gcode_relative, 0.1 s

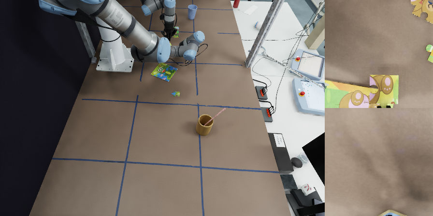R 432 93 19, -53 40 -75, -60 -80 0, 0. L 384 207 51, 0 0 -100, 90 43 0, 10. Camera 408 -1134 1004, -3 57 -82, 100 5 0

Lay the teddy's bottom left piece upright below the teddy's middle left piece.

T1 G91 G1 X0.0 Y-0.4 Z0.0 A0.0 B0.0 C0.0 S0.4
T2 G91 G1 X-1.4 Y22.5 Z-4.8 A0.1 B0.0 C5.5 S0.0
